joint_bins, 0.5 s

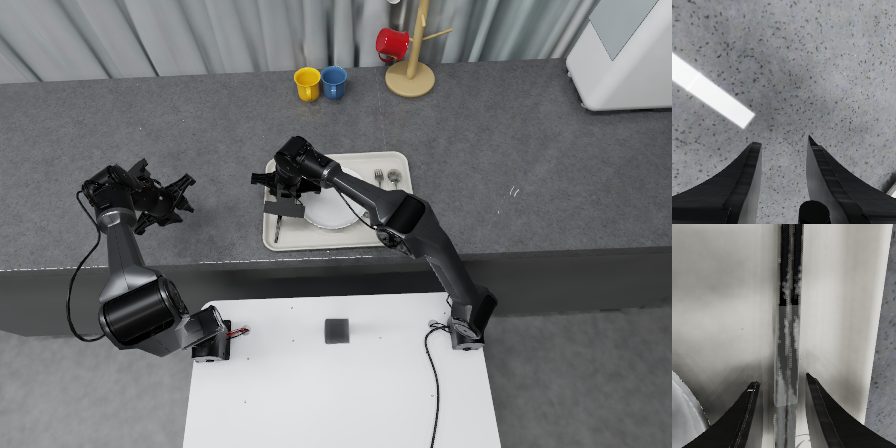R joints 56 128 -124 0 70 -119, 323 119 19, 16 23 -96, 8 97 25, 22. L joints 23 75 -60 -16 68 -12, 253 344 82, 25 -17 -95, 60 -75 29, 29. Camera -188 -5 840, 46 0 -89, -5 -100 -2

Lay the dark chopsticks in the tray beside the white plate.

129 110 140 127 127 129 55 128 128 128 128 128 128 76
